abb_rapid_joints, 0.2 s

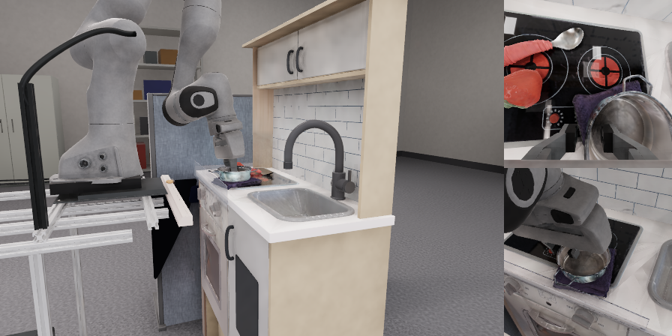R joints 29 28 -22 -167 -4 199 58, 327 2 32, 14 -13 -98, 0 -99 13, 26. Camera 31 -973 215, 34 92 -17, 94 -35 0
MoveAbsJ [29.0,27.6,-22.0,-166.6,-3.6,199.3,57.8], vmax, fine, tool0;
g_MoveTo 25.9;

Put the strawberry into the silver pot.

MoveAbsJ [33.4,21.5,-25.7,-168.7,-2.1,194.9,56.4], vmax, fine, tool0;
g_MoveTo 28.9;
